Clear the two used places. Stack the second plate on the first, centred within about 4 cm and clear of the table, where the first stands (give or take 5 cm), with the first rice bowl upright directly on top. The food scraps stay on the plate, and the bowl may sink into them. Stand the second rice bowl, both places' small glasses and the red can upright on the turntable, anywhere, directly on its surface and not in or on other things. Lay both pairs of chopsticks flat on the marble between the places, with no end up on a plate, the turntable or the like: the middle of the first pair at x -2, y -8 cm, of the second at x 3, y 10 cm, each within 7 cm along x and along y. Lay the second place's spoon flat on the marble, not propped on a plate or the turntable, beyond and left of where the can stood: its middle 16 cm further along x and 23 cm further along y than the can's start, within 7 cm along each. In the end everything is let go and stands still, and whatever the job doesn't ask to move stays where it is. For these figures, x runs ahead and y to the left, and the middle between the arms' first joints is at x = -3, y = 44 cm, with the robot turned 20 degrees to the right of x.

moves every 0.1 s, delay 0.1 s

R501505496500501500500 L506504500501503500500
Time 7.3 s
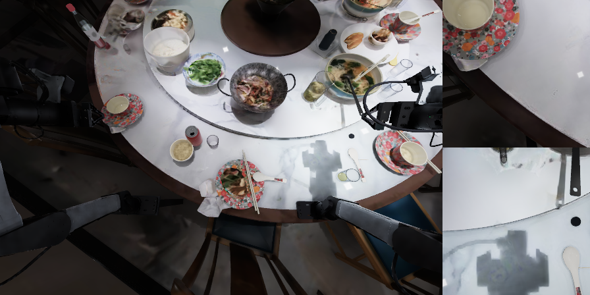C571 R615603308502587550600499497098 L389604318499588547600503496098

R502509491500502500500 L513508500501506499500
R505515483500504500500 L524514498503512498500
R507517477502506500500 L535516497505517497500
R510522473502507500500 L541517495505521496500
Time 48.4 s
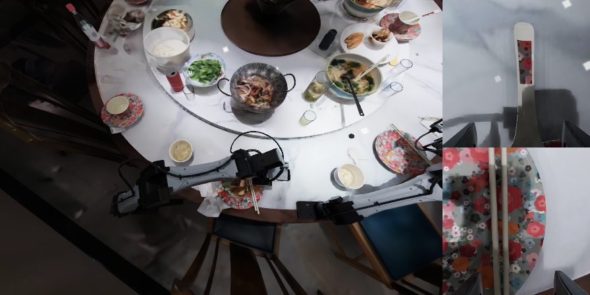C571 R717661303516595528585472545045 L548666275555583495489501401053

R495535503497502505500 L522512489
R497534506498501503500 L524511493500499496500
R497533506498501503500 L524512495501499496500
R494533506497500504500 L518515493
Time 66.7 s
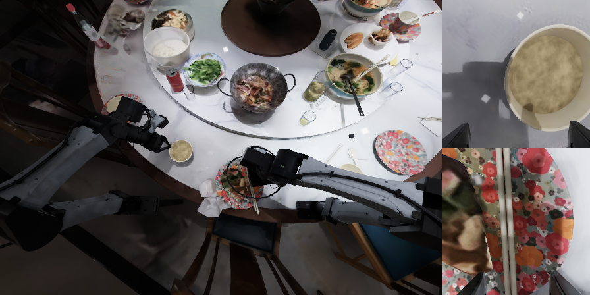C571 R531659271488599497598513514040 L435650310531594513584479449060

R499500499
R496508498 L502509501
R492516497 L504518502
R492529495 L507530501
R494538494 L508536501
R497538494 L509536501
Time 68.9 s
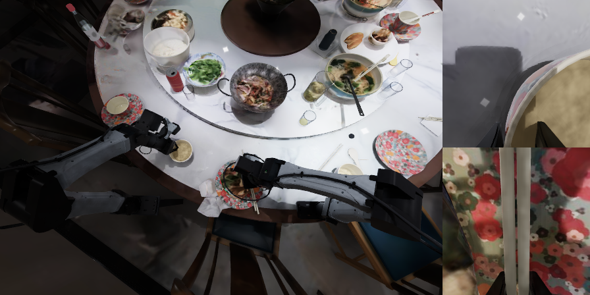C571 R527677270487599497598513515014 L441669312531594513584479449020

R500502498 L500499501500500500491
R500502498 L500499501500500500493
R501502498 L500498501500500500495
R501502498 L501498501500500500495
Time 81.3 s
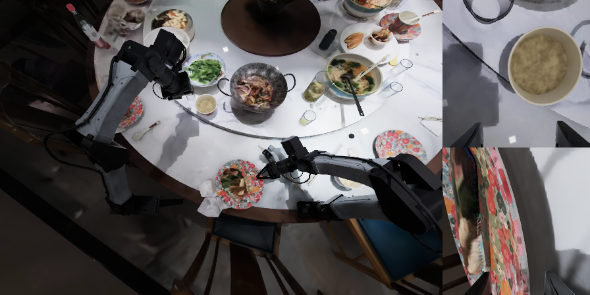C571 R536675274419551473549586516034 L461628351516594530597479515045

R493509496499502494466
R498509498499502494466
R500506500500501496489
R500506500501501496492
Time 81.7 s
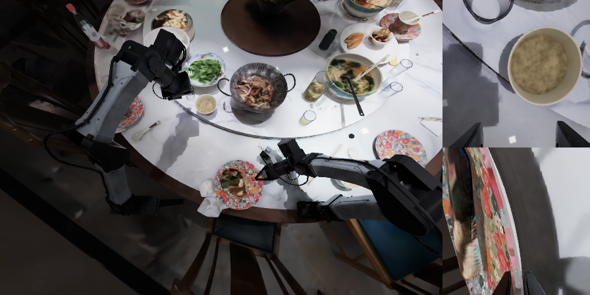C571 R534676273420553472551585514009 L461628351516594530597479515045

R500506500501501496492
R500506500501501496492
R501495500501501499492
R502484501501501501492
R503465502500501505492
R502448504501500511492
R499433509503500517492
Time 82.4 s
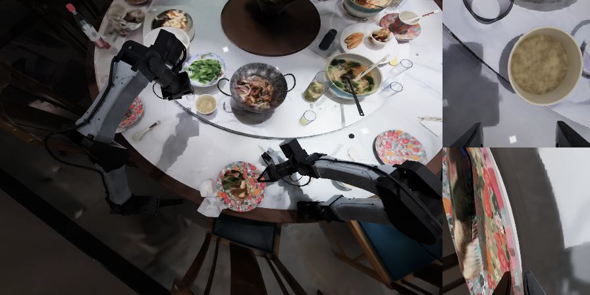C571 R536674270421555471555583509009 L461628352515594530597479515045

R494420513506499522492
R488430513508497523492
R493423514508499526492
R502419513506502526492
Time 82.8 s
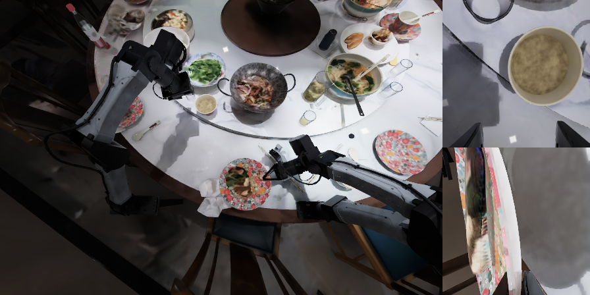C571 R539663272418551475552585505008 L461628352515594530597479515045

R501429511507501523492
R506435515510504522492
R516442515508508519492
R515449514508508517492
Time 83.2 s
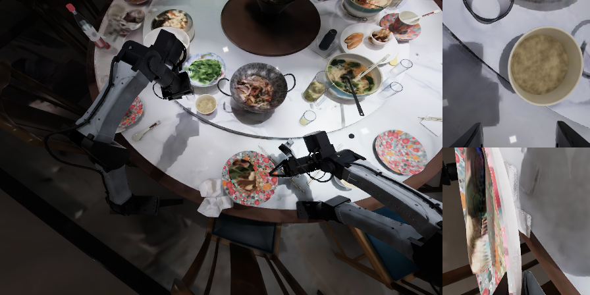C571 R544652275412545484546589498008 L461628352515594530597479515045

R518452515511509516492
R523455514510512514492
R517458512511509513492
R519458513513510513492
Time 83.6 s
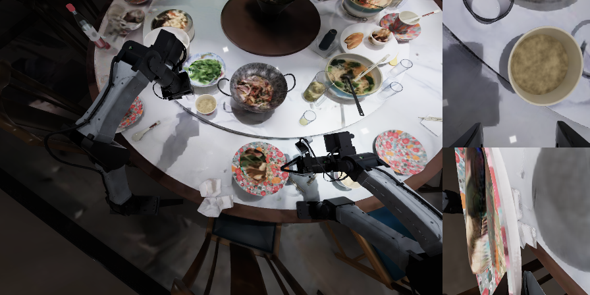C571 R554647279410544501543590489008 L461628352515594530597479515045

R524460512511512512492
R517461512513509511492
R518459514517509510492
R524458515516513510492
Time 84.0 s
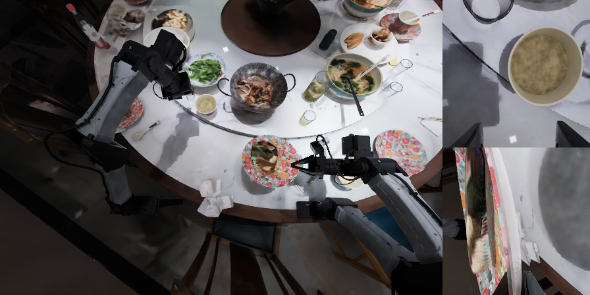C571 R563645281412544517540589480008 L461628352515594530597479515045

R532457518516518509492
R534455520519518507492
R533456518520518506492
R534458518521519504492
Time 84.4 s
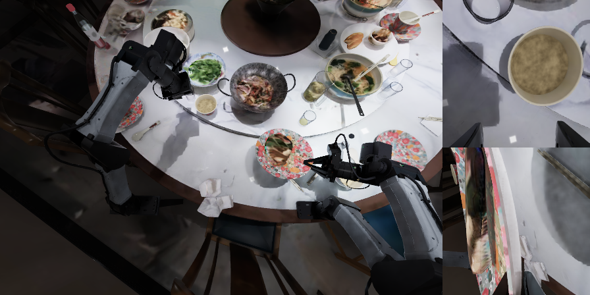C571 R575643284418544537533589468008 L461628352515594530597479515045

R534460516521520503492
R535461515520520502492
R535462513520520501492
R536464512520521499492
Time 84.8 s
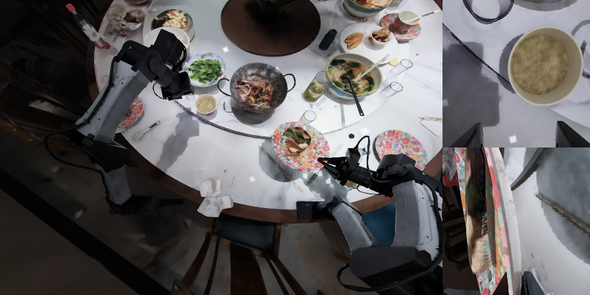C571 R587641285431544557524589461008 L461628352515594530597479515045

R536466510520522497492
R536467508518522497492
R536468505517522497492
R538470503516523496492
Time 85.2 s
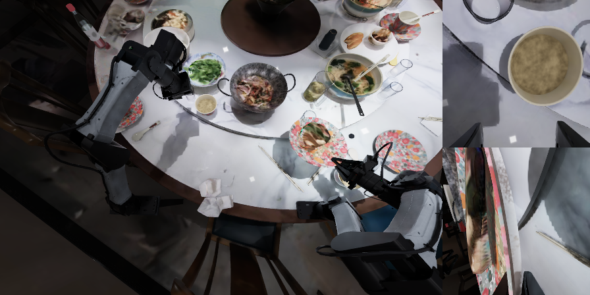C571 R599640285450544575515589458008 L461628352515594530597479515045

R541471502516523494492
R541472500515523493492
R542472498514523493492
R543473496513524492492
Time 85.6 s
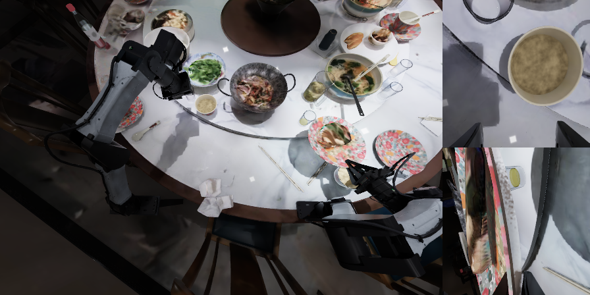C571 R611640283473543586504590456008 L461628352515594530597479515045

R545474493512523492492
R547474490511523492492
R536474494511516493492
R538476497510512492492
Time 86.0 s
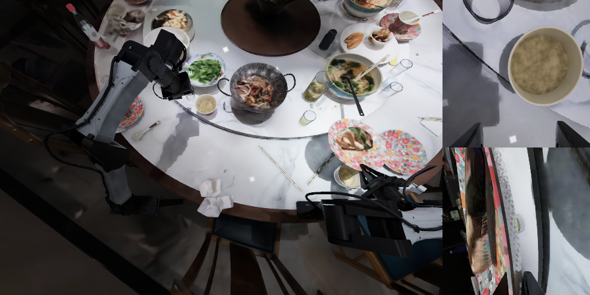C571 R623640278497543590494590456008 L461628352515594530597479515045

R544477499510511492492
R551478498509512493492
R537475500510509497492
R536476503510506498492
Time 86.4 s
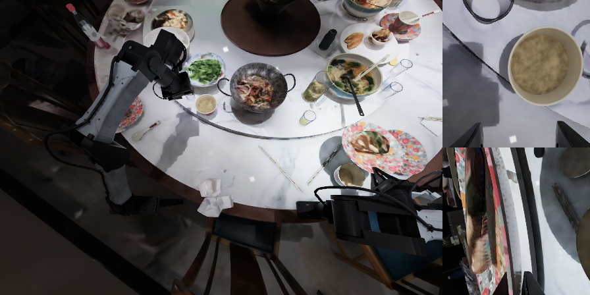C571 R636642276508544589493590456008 L461628352515594530597479515045

R542478504510504496492
R548478505509503495492
R535475507510502496492
R535475509510500496492
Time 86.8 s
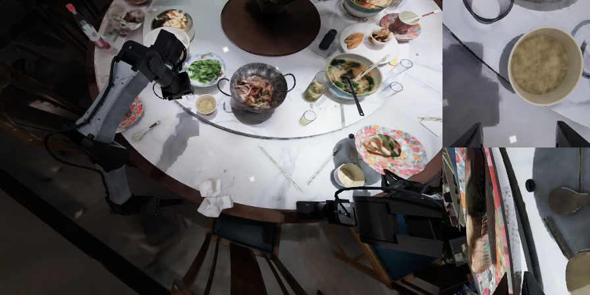C571 R648646274514545588488589456008 L461628352515594530597479515045

R539476511509498495492
R547478511509496494492
R536476510509496493492
R537476511509496492492
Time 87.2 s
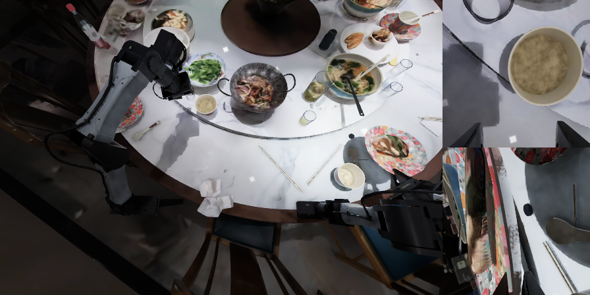C571 R659649275514546588484588456008 L461628352515594530597479515045

R541477513509495491492
R548478514509494491492
R537476512509494491492
R537476513508493491492
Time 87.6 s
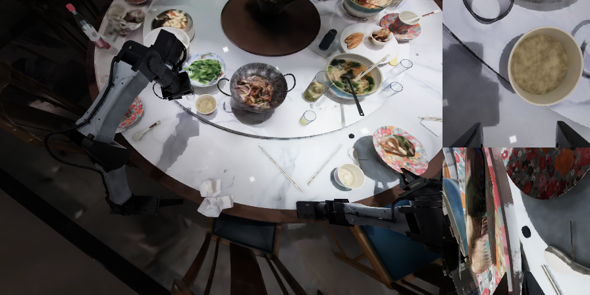C571 R670652276512547587484588455008 L461628352515594530597479515045

R542476514509493490492
R549478515509492489492
R538477514509493489492
R538479515508492489492
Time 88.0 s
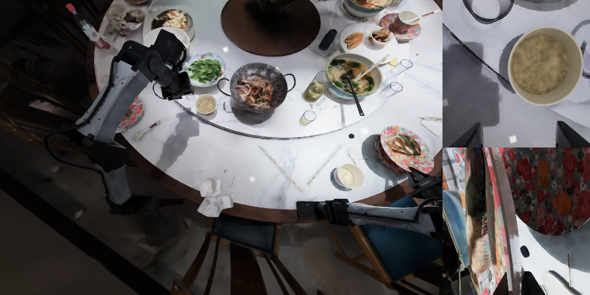C571 R680655277509548587483587454008 L461628352515594530597479515045

R540480516508491489492
R546483516509490489492
R541492515508491489492
R535496514508492488492
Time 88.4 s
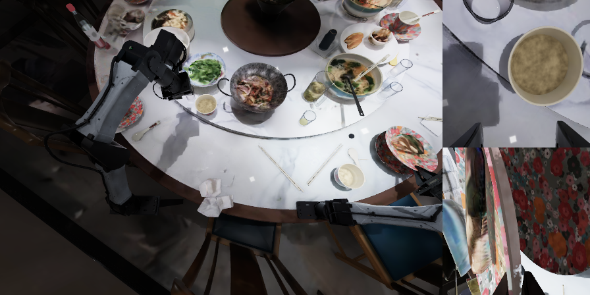C571 R692660279504549587485586452008 L461628352515594530597479515045

R527493513507493489492
R521491512507495489492
R518488512508495489492
R515488512508496490492
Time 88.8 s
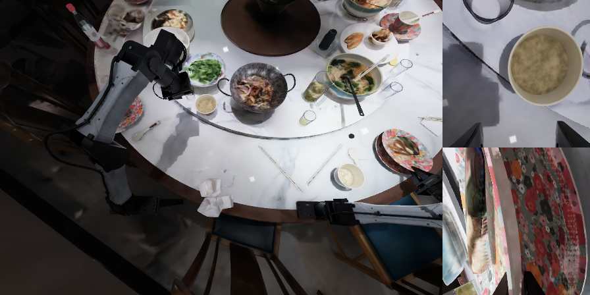C571 R698667280501551586487585450008 L461628352515594530597479515045

R513491511508496492492
R511489510507497493492
R509491509505497494492
R509492508504497494492
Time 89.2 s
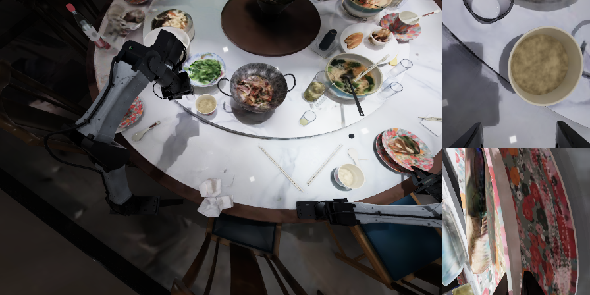C571 R699669281502549587490587452008 L461628352515594530597479515045

R508495508504497494492
R508497508503497494492
R507499507503498495492
R506499507502498496492
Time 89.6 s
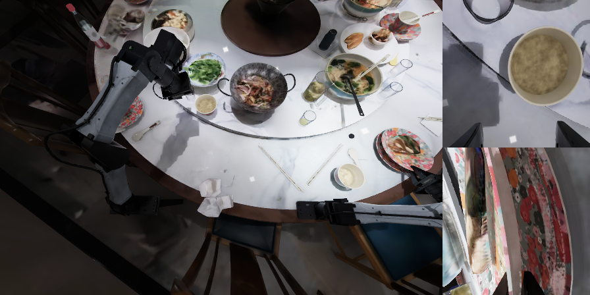C571 R700669281502548588492588453008 L461628352515594530597479515045

R504498507502498497492
R503497506502498498492
R503497506502498498492
R503497506502498498492
R503497506502498498492
R503497506502498498492
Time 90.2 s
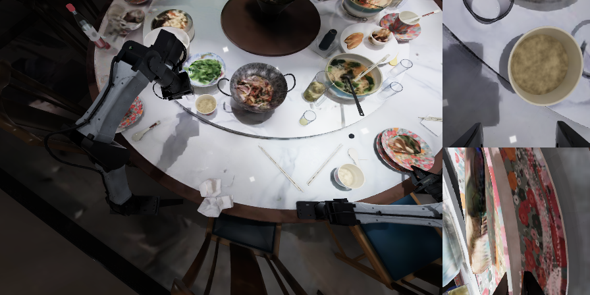C571 R700670281503547588494588453008 L461628352515594530597479515045

R503497506502498498492
R503496505501498498492
R503496505501498498492
R504496505501499498492
R504496505501499497492
R503496505
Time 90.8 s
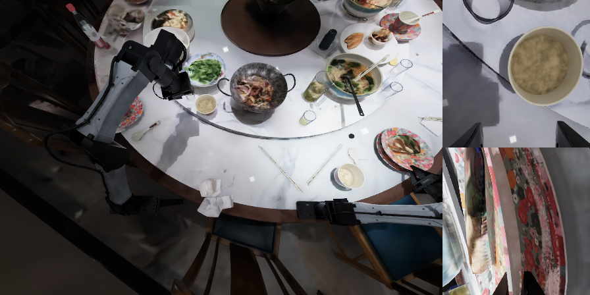C571 R700670282502547588494588453008 L461628352515594530597479515045

R503496505
R502496504
R502496504
R502496504
R502496504
R502496504
R502496504
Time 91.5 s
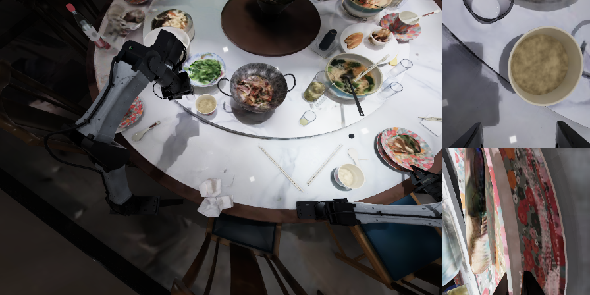C571 R701670282503547588495588453008 L461628352515594530597479515045

R502496503
R502496503
R502496502
R502496502
R502496502
R502496502
R502496502501499499514
R502496502501499499512
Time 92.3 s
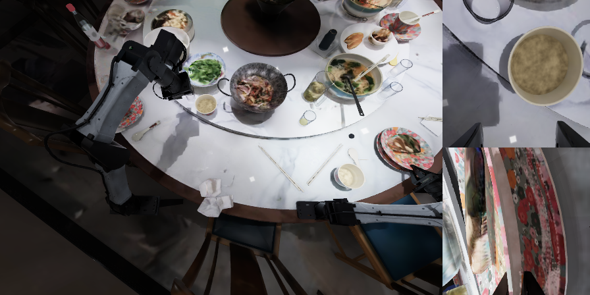C571 R701670282502547588495588453009 L461628352515594530597479515045

R502496502501499499509
R503495501
R503494501
R503494501
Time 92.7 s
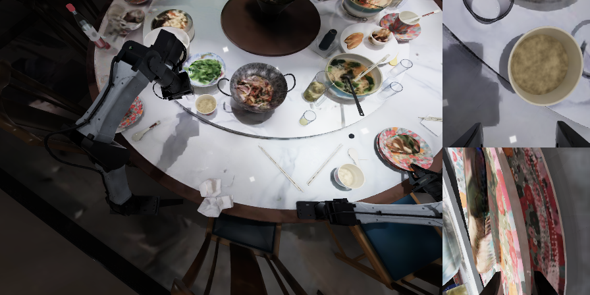C571 R700671283502547588495588453020 L461628352515594530597479515045

R503491491
R503487482
R505479471502500496500
R508472462502500493500
R504455467499500491500
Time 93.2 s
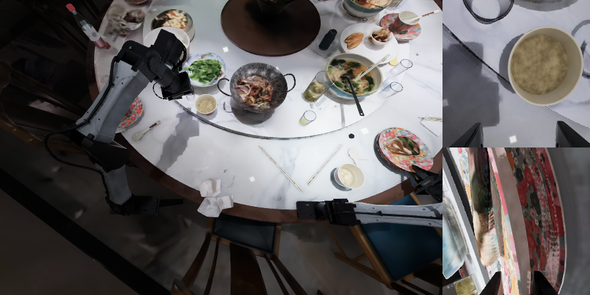C571 R698668279498547588489588453020 L461628352515594530597479515045

R498443478497499488500
R484450485492498487509
R474459485487498485509
R463478483483498489500
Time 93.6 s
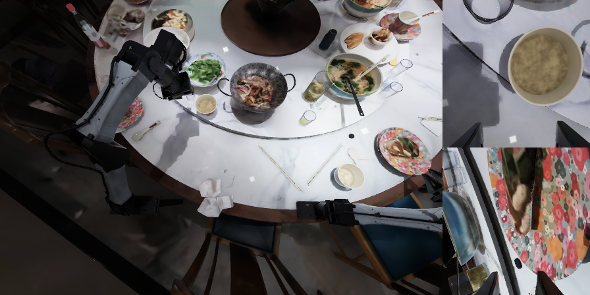C571 R696653274500548588493588452026 L461628352515594530597479515045

R467497484484499496500
R466506482483499498507
R460507481482499498507
R453504480480499496500
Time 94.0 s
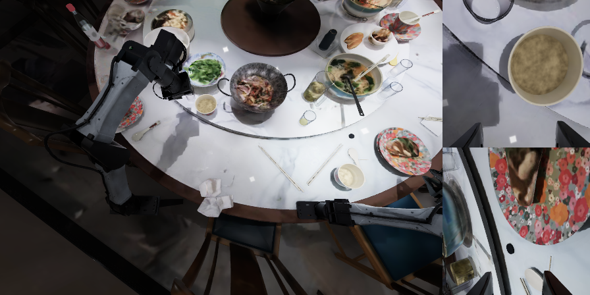C571 R686648271502557582499582443033 L461628352515594530597479515045

R465502483483499495500
R465504482482499496508
R460507481481499498508
R453507481479498498500
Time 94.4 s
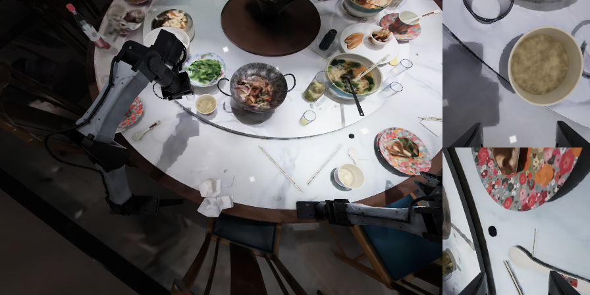C571 R674647268504568573503573432040 L461628352515594530597479515045

R464505484482498497500
R464506483482498497507
R459509482481499499507
R453507481479499498500
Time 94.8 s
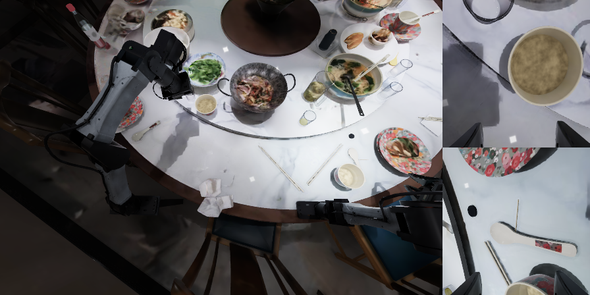C571 R663646265506577564506563423047 L461628352515594530597479515045

R465507482482500498500
R466508481482500499508
R461510480481501500508
R455508479479501499500
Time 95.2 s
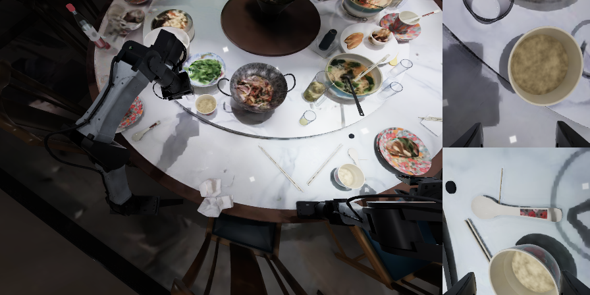C571 R651645263507585553511552415054 L461628352515594530597479515045

R466507481482501499500
R471512481483502499507
R473516482483502501507
R472517483484503501500
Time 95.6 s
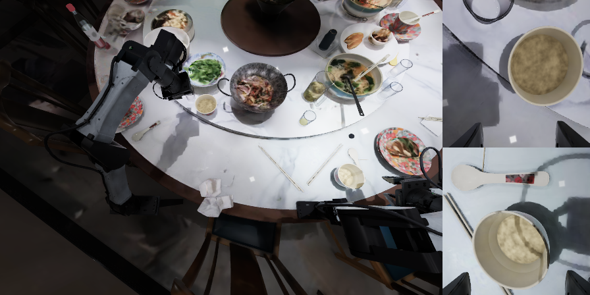C571 R640644261509590542514540410061 L461628352515594530597479515045

R477515483485503500500
R481514483486504500500
R486512484488504501500
R492514486490504501500
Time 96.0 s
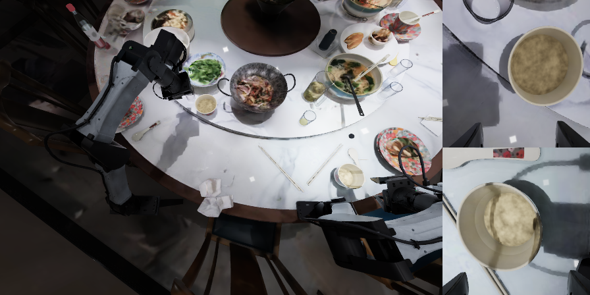C571 R633646259511593534516532407062 L461628352515594530597479515045

R495517487491504501500
R496517489492503501500
R498516490493503500500
R498516490493502500500
